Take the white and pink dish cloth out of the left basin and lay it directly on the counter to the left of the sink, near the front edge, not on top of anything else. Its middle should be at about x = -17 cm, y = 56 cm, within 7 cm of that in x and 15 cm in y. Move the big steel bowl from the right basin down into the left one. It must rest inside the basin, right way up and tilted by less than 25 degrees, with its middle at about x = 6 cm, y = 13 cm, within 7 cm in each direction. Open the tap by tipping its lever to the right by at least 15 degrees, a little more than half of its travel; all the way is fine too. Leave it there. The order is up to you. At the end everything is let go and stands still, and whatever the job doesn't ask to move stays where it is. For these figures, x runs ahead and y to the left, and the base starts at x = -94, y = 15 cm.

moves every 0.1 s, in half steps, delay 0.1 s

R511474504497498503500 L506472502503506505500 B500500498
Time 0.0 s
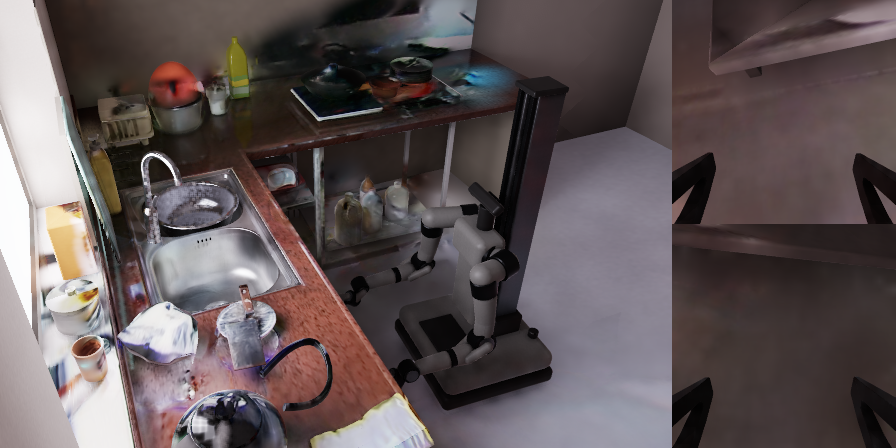C534 R478938709426566488466479592089e592883738 L522938580434567466471519594090e630883625

R526452505492496504500 L515448501503510510500
R542424514489496507500 L524416498504516514500
R554418521487494506500 L539412496506518513500
R560414516485492508500 L541406497506520515500
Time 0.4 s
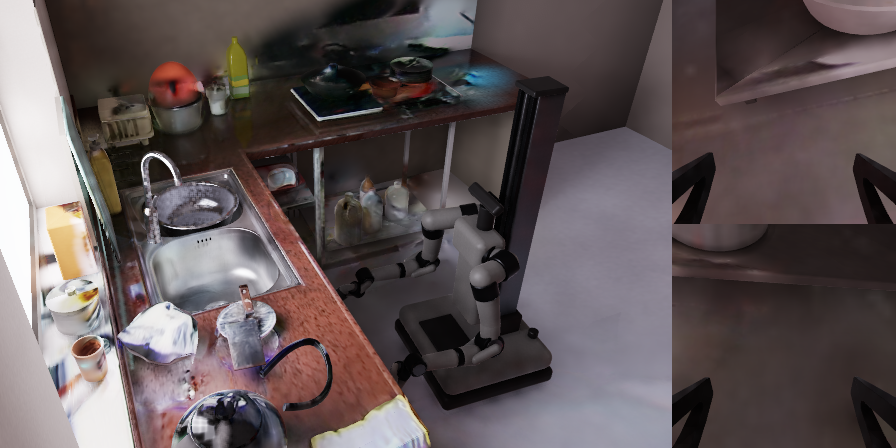C534 R482923710422560483466483593089e599884743 L522923581424560474478513597090e637883622

R560414516485492508500 L536402500506520515500
R557412513485494508500 L534402501508520513500
R554410510485494506500e552506514 L529400501508518513500
R549406506485494506500 L525396502506514513500
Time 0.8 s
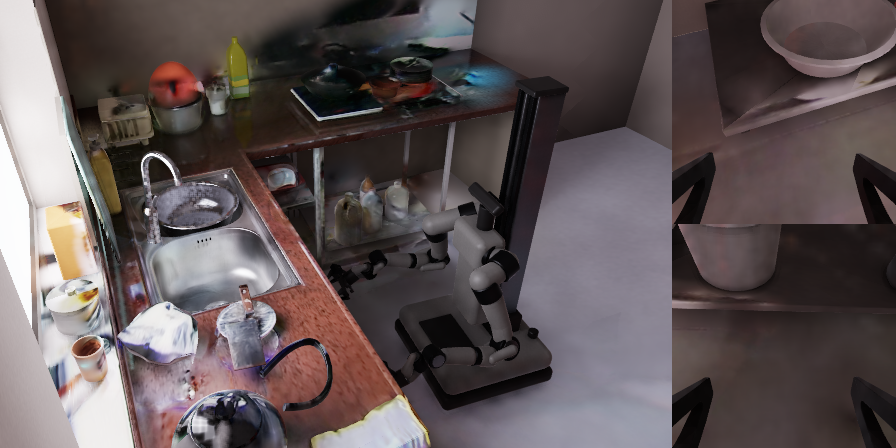C534 R492902713418551473464491593089e610885751 L528900581414551489491506599090e648882617

R542400506487494506500 L521396505507512511500
R535398503487496506500 L518394502505512510500
R528396510496498507500 L515392499505510510500
R517394512496490505500e464312655 L511388499504508508500
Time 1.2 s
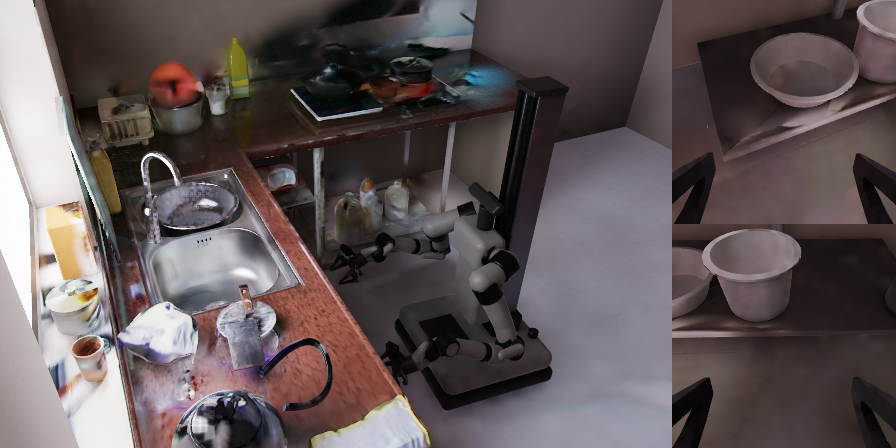C534 R499881714417543465461500592089e611878764 L532878582410543499500501600090e651879614

R514434509502494501500e489366575 L503424499
R513478500509504499500 L499460497
R516464501499498497500 L503442499501502503500
R508448507496500501500 L510458491e518434496
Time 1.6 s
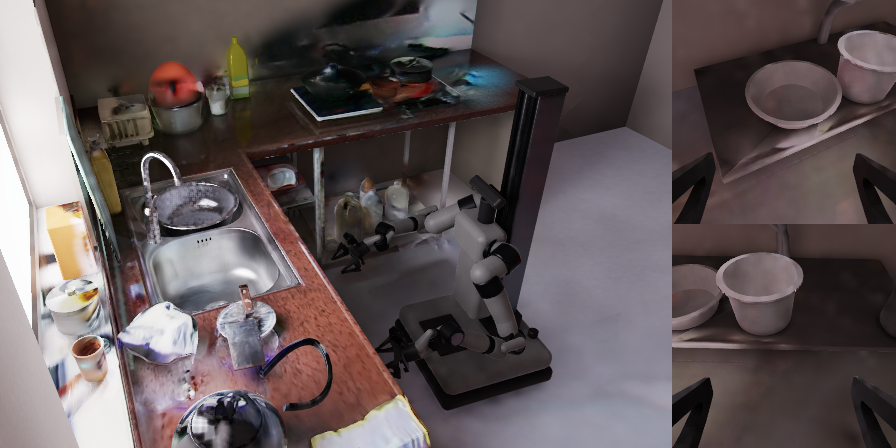C534 R502869715417541462458500591089e609856780 L532864584408539504504501600090e651871613

R503462503505504504500 L505472491e522432497
R509456499499500497500 L504446495499500502500
R507446504498504499500 L508460494
R497412508500498506500 L505424491501498503500
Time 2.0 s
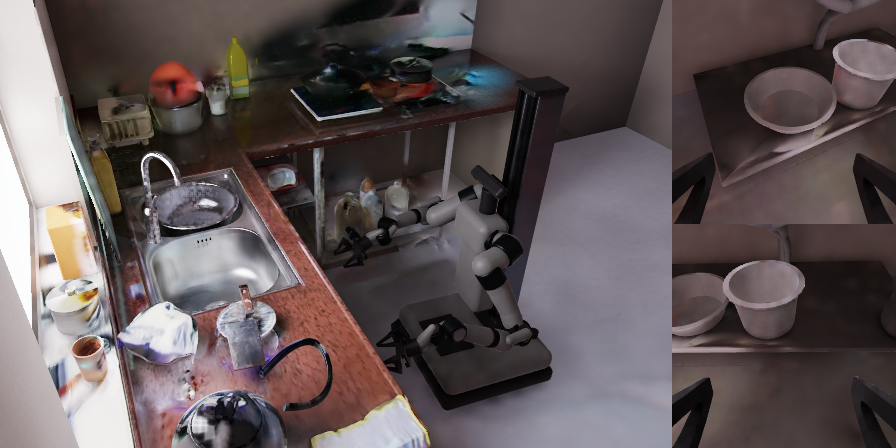C534 R503860715416539462459501591089e611845781 L533856583407537505505500600090e653861613

R508452501498500499500 L502442494
R504468501504504501500 L503468492
R504450499498500499500 L501442496499500502500e509432492
R501442504499504502500 L506458494e515430494
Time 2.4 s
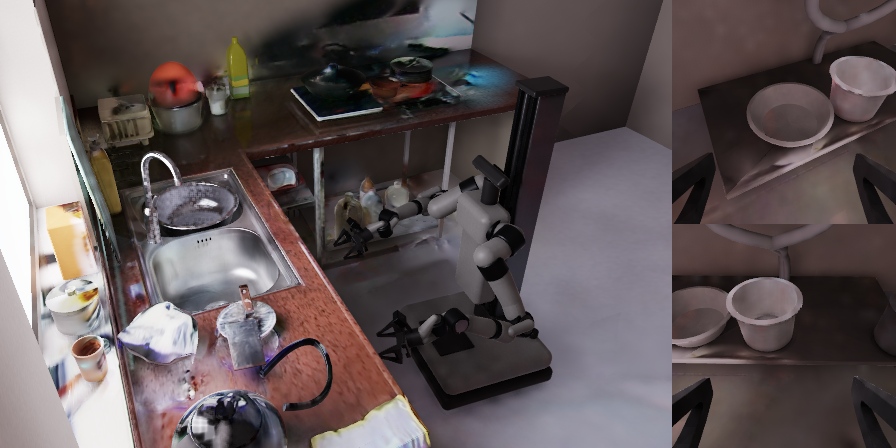C534 R504852715416537461458501591089e611833783 L532846584406535506506499600090e654851613

R495412503500498506500 L505424491499498502500
R508450496499502497500 L503442491
R497418503501498504500 L503424491499498502500
R507446498500504500500 L502444494
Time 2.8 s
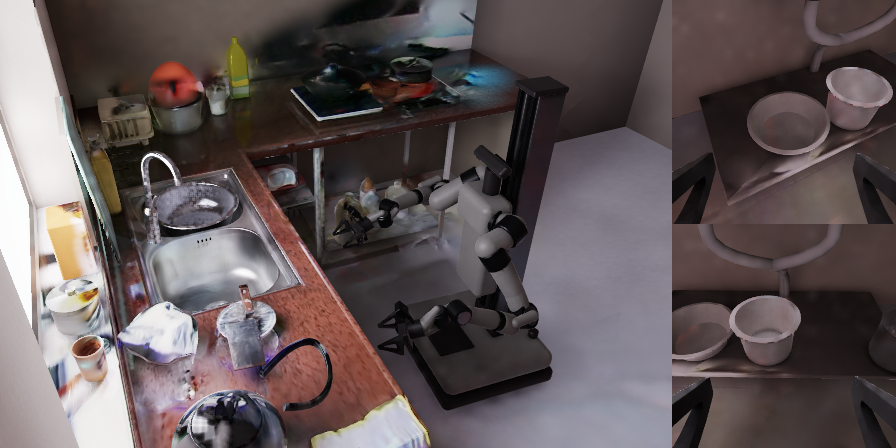C534 R503839716415534460458501591089e611821784 L533834584406533506506499600090e655840612

R499420504501498504500 L503422492
R504450499501502498500 L502444494
R502464501504506501500 L502470494
R503446499498502499500 L502440494499500504500e510430495
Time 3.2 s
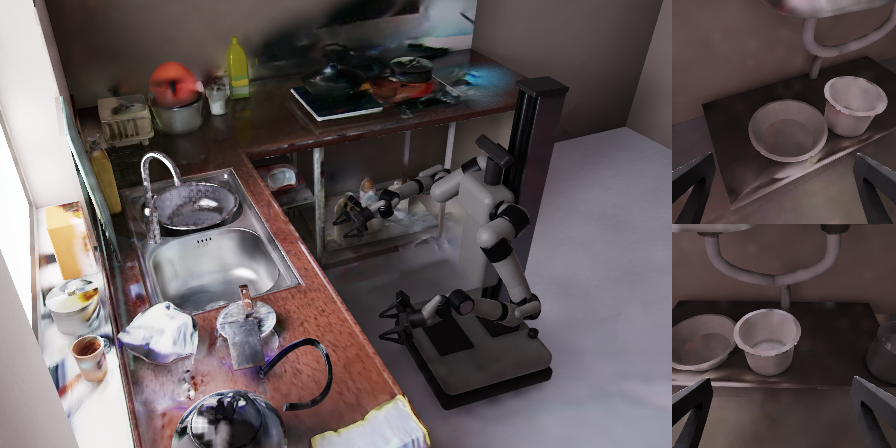C534 R503828715414532460457500590089e611809785 L533824584405532506506500600090e655830612

R501440504500506500500 L507456492e514430496
R494408504502498507500 L504422489499498502500
R507448498500504500500 L503446491
R499420502501498504500 L503424491499498502500
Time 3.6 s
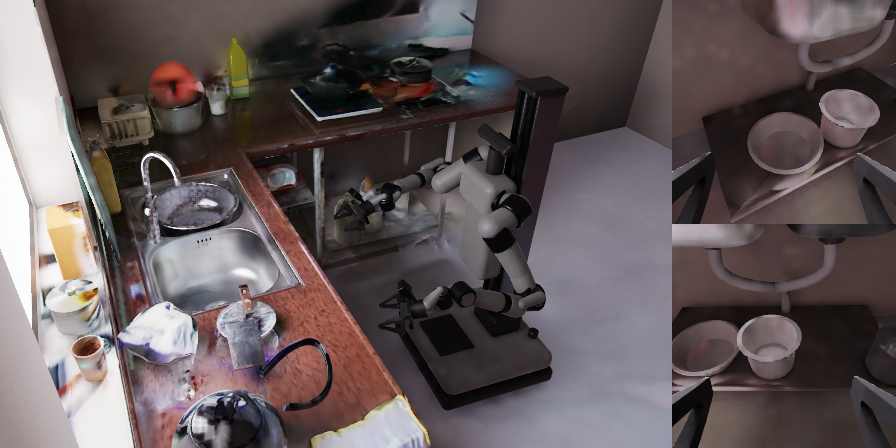C534 R503817716414531460458501591089e612801785 L533813584405530508508499600090e656820612

R504450499499502497500 L502442494
R500462500504506501500 L503470491
R503448499498502499500 L502442494500498500500
R499438504499504502500 L505458491e510430495
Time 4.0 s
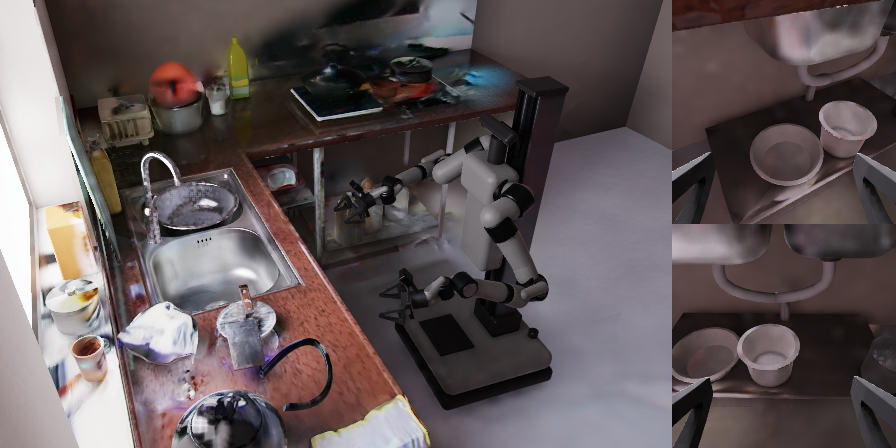C534 R504810715414531460458501591089e612791785 L532804584404528508508500600090e657810612

R492406504502498507500 L503422491499498502500e506426489
R507452498501504498500 L502442494
R499420502501498504500 L503424491499498502500
R507448498499504497500 L502444494
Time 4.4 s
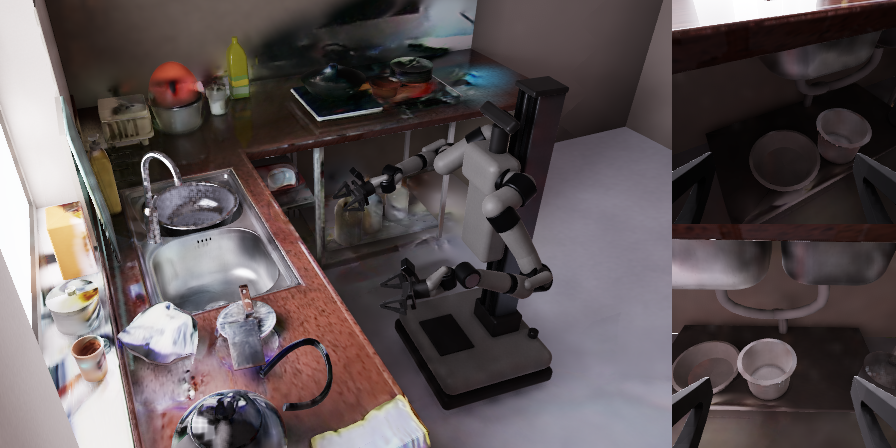C534 R503797716413528460458500591089e611779785 L533792584404526508508499600090e658799611

R497414503501498504500 L503422491499498502500
R505448497501506498500 L502444494
R497416501501498504500 L503420492499498502500
R504448499498502499500 L501442496e506430494
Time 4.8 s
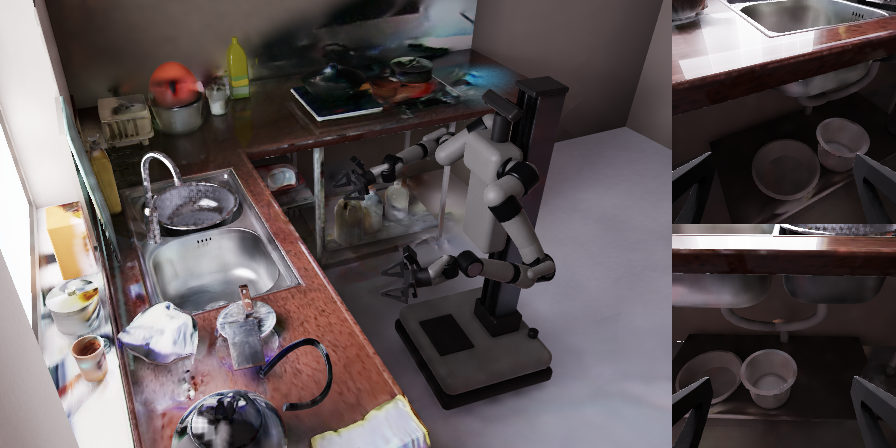C534 R503785716413526459457501591089e611768786 L533781584403525508508500600090e658789611

R501462498503506503500 L502470494e513430498
R504454499499502497500 L499442496500500500500
R498436506499506502500 L506458489
R493404502499498508500 L504422489499498502500
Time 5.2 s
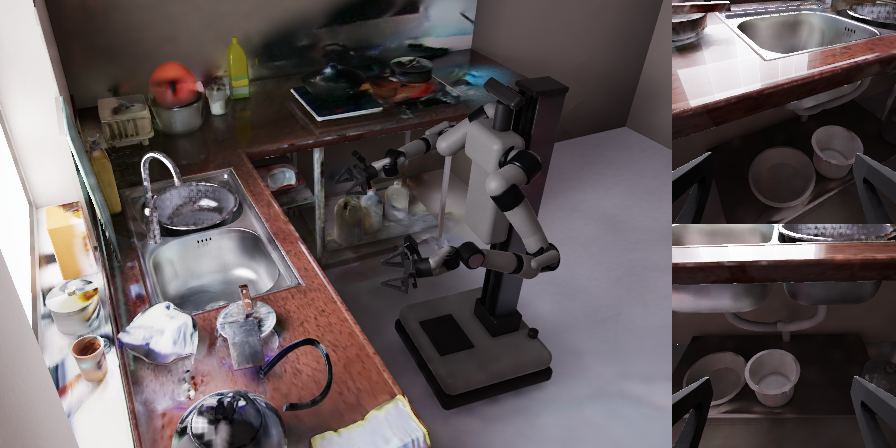C534 R503776716412524460458501591089e613760785 L533772585403523509509499600090e659779611

R508454496499504496500 L502440494
R497418501501498503500 L497422495499500502500
R504446499501506498500 L496442499
R497416503501500504500 L496420499499502502500
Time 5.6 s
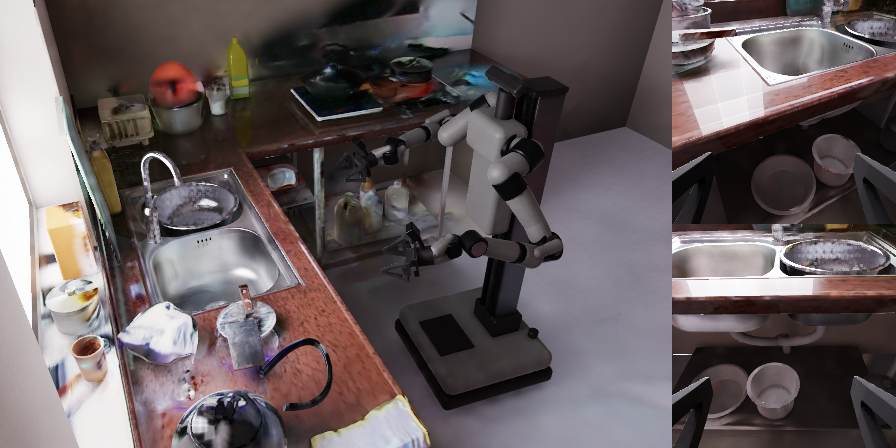C534 R503763716412522459458501591089e612748786 L533760584403522509509499600090e659768611

R506450500501506498500 L498440499
R481420513503506503500 L482424511499506502500
R467416523501504498500 L467406529500512500500e465446459
R452408535498504506500 L475424519498508499500e469466460
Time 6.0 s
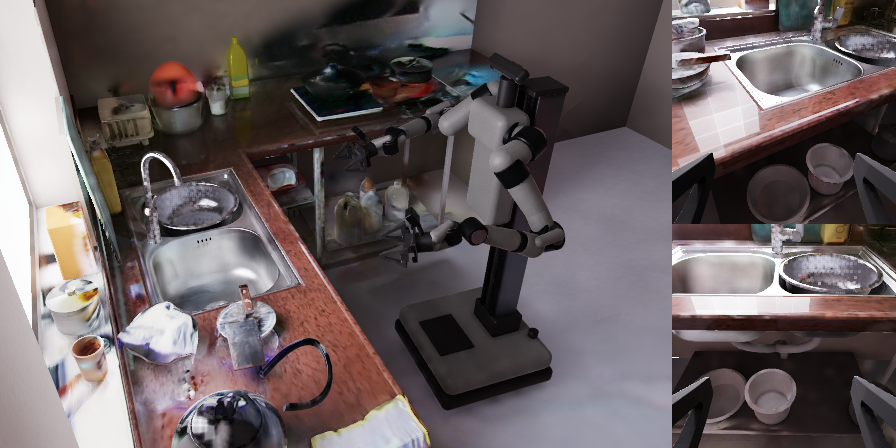C534 R502752717411523460459500591089e612740786 L530748588403520514514498599090e658759610

R460452524 L490464499
R477510520 L501508490
R480504516 L501514490
R482494511 L501514490
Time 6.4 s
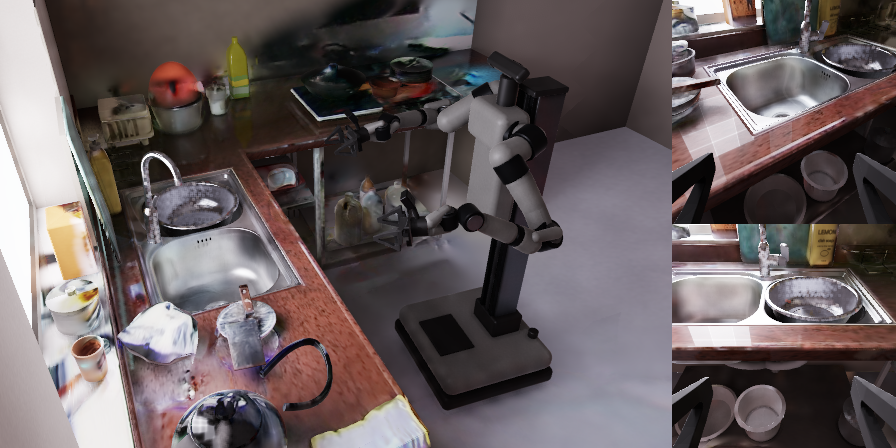C534 R495742722410520461460499592089e609739785 L527738590403519517517501599090e654755605

R484498511e492514491 L502510494
R486498510e496518488 L501508496
R486496510 L501506496e508492490
R486502510 L501504498e508490488
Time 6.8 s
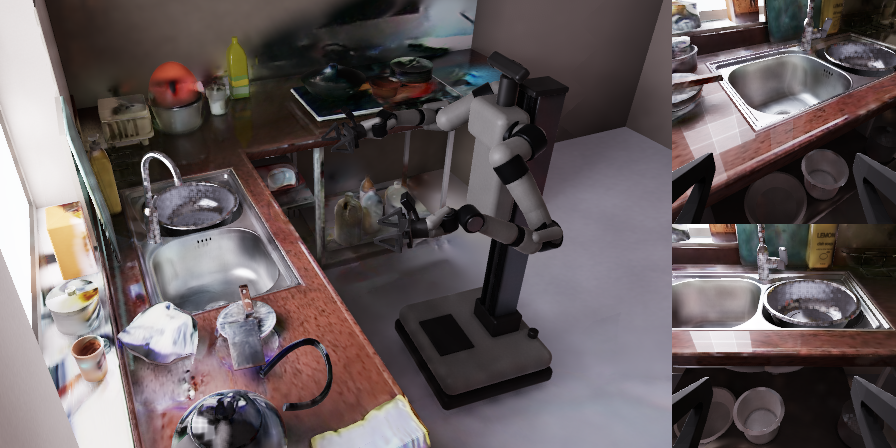C534 R492739723410520461460499592089e607740784 L528739589403520516516500599090e654755605

R486502510
R491504508
R495506503e499514491
R498508499e501514492
